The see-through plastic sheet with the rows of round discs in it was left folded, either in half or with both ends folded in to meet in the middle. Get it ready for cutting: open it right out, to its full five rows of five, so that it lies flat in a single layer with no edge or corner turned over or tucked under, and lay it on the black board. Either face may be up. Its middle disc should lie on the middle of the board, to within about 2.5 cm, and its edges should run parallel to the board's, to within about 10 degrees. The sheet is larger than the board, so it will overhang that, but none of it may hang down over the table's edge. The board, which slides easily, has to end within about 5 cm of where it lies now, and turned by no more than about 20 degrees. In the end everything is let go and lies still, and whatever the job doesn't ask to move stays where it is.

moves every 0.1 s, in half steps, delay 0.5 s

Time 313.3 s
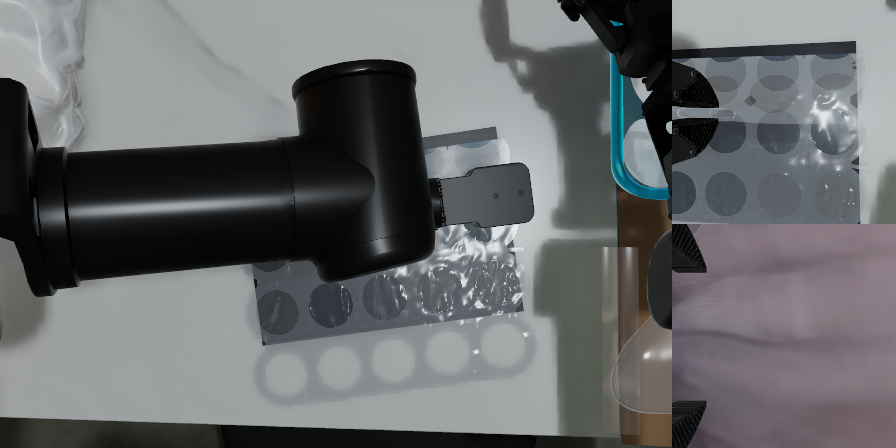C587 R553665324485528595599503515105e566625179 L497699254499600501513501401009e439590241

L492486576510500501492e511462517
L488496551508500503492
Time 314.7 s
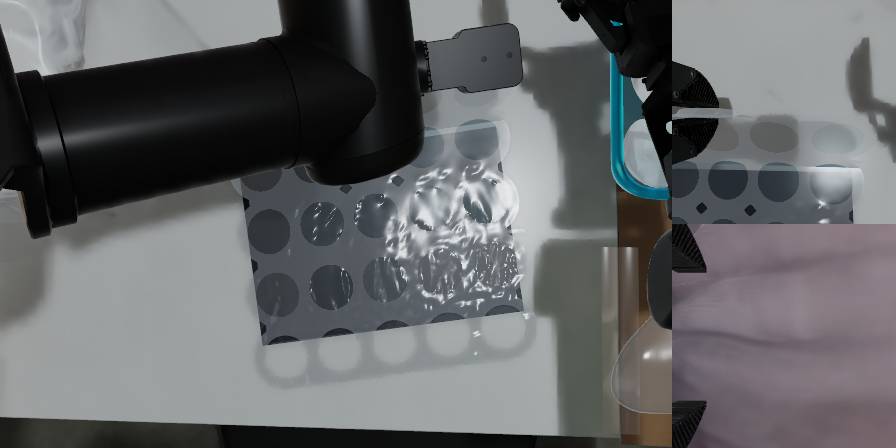C587 R553665324485528595599503515105e566625179 L493695288497598517513517402009e444581246

L498520500
L500516500e503520488
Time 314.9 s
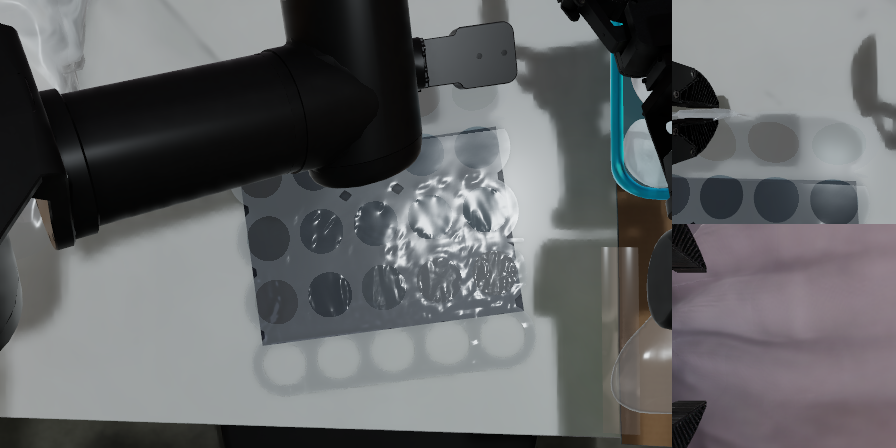C587 R553665324485528595599503515105e566625179 L493700290497598517513518402009e446585244

L500516502e503522486
L504518496
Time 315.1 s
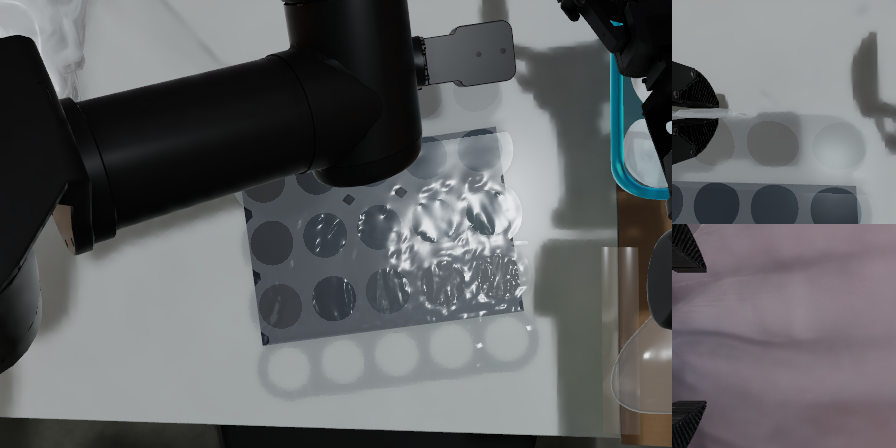C587 R553665324485528595599503515105e566625179 L493703291498598517513517402009e448587243

L502514500
L502512500
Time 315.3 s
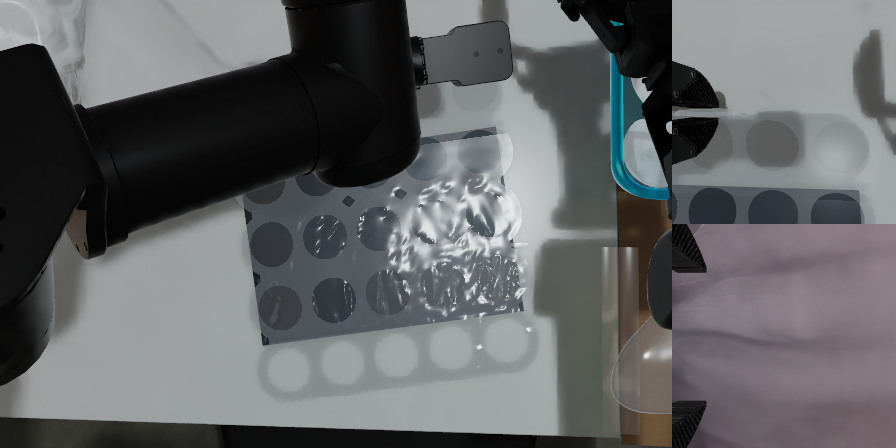C587 R553665324485528595599503515105e566625179 L493705291498598517513517402009e449588242

L502508498
L504504496
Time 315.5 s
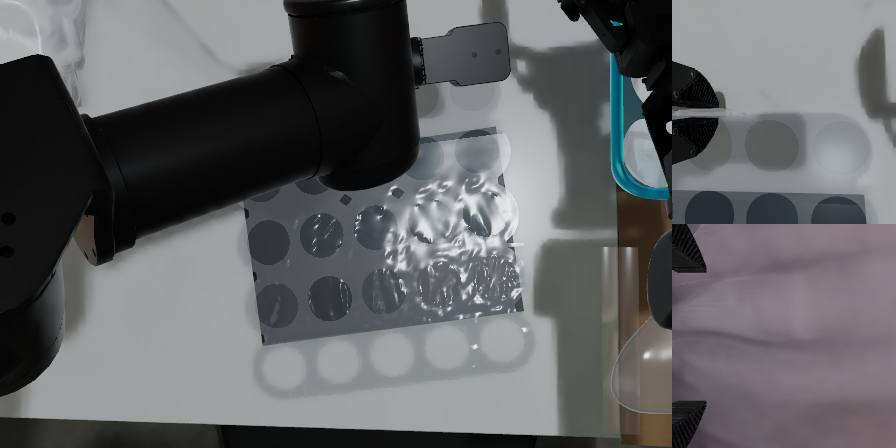C587 R553665324485528595599503515105e566625179 L492706292497598518512518402009e450590241

hold
hold
